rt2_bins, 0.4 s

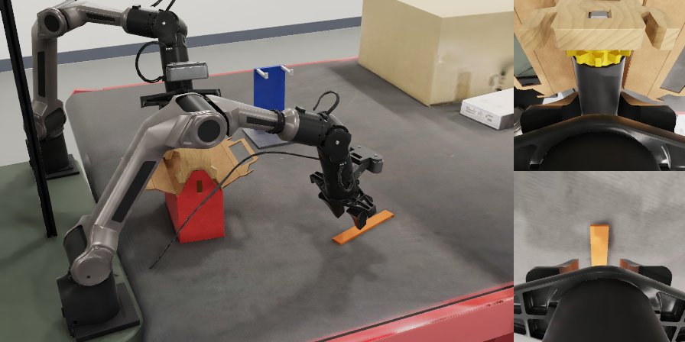R 517 -276 47, 27 9 -96, -29 96 0, 52. L 247 -68 200, -7 -55 -83, 99 -11 -1, 38. Camera -63 -1136 692, 35 81 -47, 92 -40 0

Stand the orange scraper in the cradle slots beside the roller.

0 128 128 128 128 128 128 105 128 123 106 147 126 127 182
